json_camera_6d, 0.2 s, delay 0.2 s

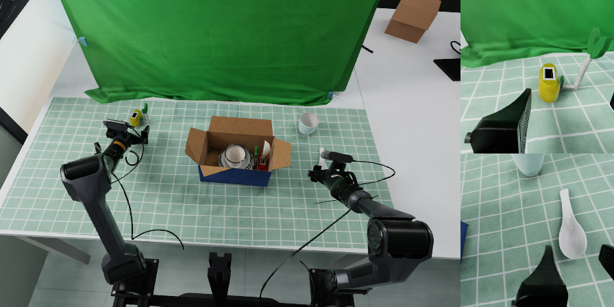R 332 66 1001, 5 -18 98, 98 22 -1, 59. L -371 -104 1095, 16 -61 77, 98 18 -6, 99. Camera 938, 3 -52 -85
{"right": {"position": [0.332, 0.066, 1.001], "rotation": [0.211, -0.959, -0.187, 0.976, 0.216, -0.007], "gripper": 0.059}, "left": {"position": [-0.371, -0.104, 1.095], "rotation": [0.098, -0.770, -0.630, 0.983, 0.175, -0.062], "gripper": 0.099}}

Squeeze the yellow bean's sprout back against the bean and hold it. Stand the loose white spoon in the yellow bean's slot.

{"right": {"position": [0.337, 0.073, 1.009], "rotation": [0.178, -0.955, -0.239, 0.976, 0.203, -0.084], "gripper": 0.060}, "left": {"position": [-0.371, -0.104, 1.095], "rotation": [0.098, -0.771, -0.630, 0.983, 0.175, -0.062], "gripper": 0.100}}
